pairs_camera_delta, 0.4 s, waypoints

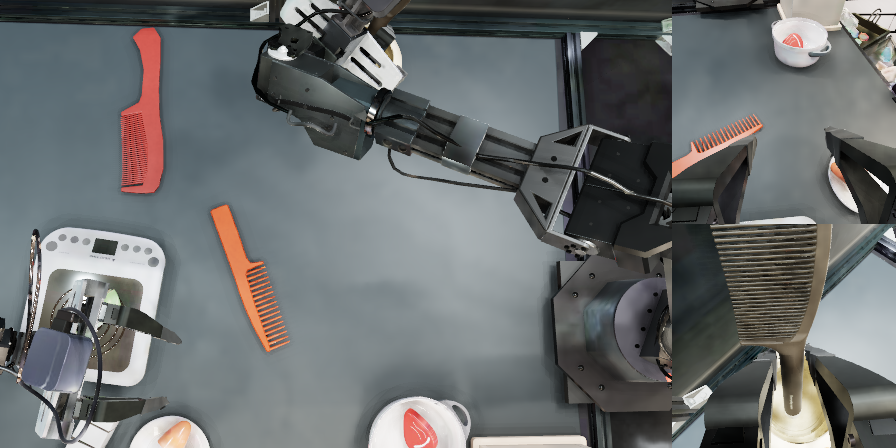R 48 -235 767, 47 -47 75, 74 67 -4, 20. L -181 152 681, 86 24 44, -15 96 -23, 54. Camera 854, 9 -16 -98

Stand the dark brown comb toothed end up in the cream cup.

R: position x=-7 y=+16 z=+32 rotation rx=-0.8 ry=+0.7 rz=-1.3 grip=-20 | L: rotation rx=+0.0 ry=+0.1 rz=+0.0
